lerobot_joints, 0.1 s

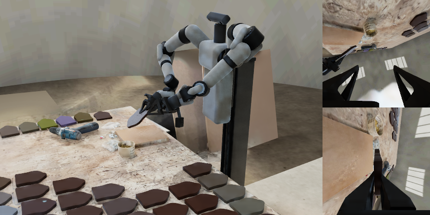R joints -42 56 -89 -133 -19 55 13, 379 -63 122, 80 27 -53, 54 5 84, 11. L joints -95 70 -118 -103 -118 18 9, 403 212 229, 66 -53 -53, 72 64 25, 90. Camera 914 1700 824, -32 -88 -34, -94 34 0
{"right_j1.pos": -41.9, "right_j2.pos": 56.4, "right_j3.pos": -88.9, "right_j4.pos": -133.3, "right_j5.pos": -18.7, "right_j6.pos": 55.0, "right_j7.pos": 12.9, "right_grip.pos": 12, "left_j1.pos": -95.3, "left_j2.pos": 70.4, "left_j3.pos": -118.5, "left_j4.pos": -103.3, "left_j5.pos": -117.6, "left_j6.pos": 17.8, "left_j7.pos": 8.6, "left_grip.pos": 99}

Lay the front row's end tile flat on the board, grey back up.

{"right_j1.pos": -36.4, "right_j2.pos": 52.9, "right_j3.pos": -91.2, "right_j4.pos": -127.9, "right_j5.pos": -29.2, "right_j6.pos": 55.2, "right_j7.pos": 18.4, "right_grip.pos": 0, "left_j1.pos": -96.7, "left_j2.pos": 71.0, "left_j3.pos": -118.4, "left_j4.pos": -103.0, "left_j5.pos": -117.6, "left_j6.pos": 16.8, "left_j7.pos": 10.3, "left_grip.pos": 100}
